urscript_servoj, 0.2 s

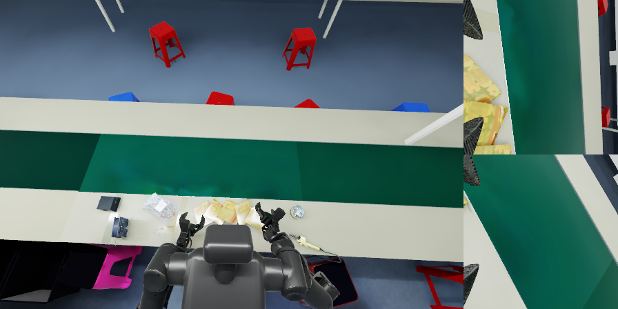R joints 26 -38 26 -114 -64 -6 -36, 348 -228 129, 76 1 -65, -32 -87 -38, 95. L joints 47 14 -1 -117 9 7 0, 281 225 125, 82 -13 -55, -15 -99 2, 95. Camera 70 -18 1469, 43 2 -90, 4 -100 0
servoj([0.4487, -0.6597, 0.4584, -1.9821, -1.1248, -0.1009, -0.6206]) # right
rq_move(0) # right
servoj([0.8283, 0.2432, -0.0219, -2.0342, 0.1501, 0.1261, -0.0019]) # left
rq_move(0) # left

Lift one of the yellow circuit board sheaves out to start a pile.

servoj([0.4918, -0.7075, 0.5296, -1.9798, -1.2329, -0.1799, -0.7429]) # right
